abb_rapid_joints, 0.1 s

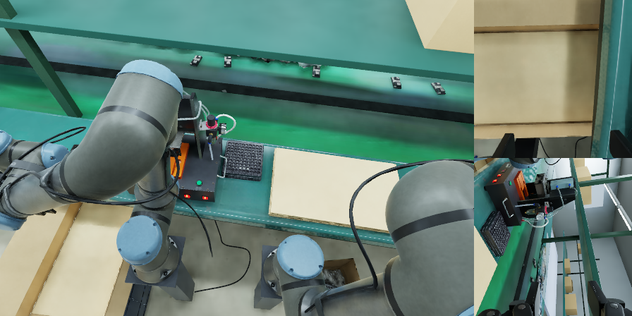R joints -169 -102 -89 -157 135 -257, 116 -507 364, 54 83 -12, 14 5 99, 48. L joints -1 -80 -135 -56 91 0, 135 560 89, 0 1 -100, 100 -1 0, 88. Camera -196 -48 930, 56 3 -83, 9 -100 3
T_ROB_R: MoveAbsJ [-168.8,-102.5,-89.4,-157.1,135.3,-257.2], vmax, fine, tool0;
T_ROB_R: g_MoveTo 48.1;
T_ROB_L: MoveAbsJ [-0.9,-80.5,-134.6,-56.2,90.8,-0.3], vmax, fine, tool0;
T_ROB_L: g_MoveTo 87.5;

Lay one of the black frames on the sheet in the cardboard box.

T_ROB_R: g_MoveTo 48.2;
T_ROB_L: MoveAbsJ [-11.9,-84.0,-129.0,-58.4,90.5,-11.3], vmax, fine, tool0;
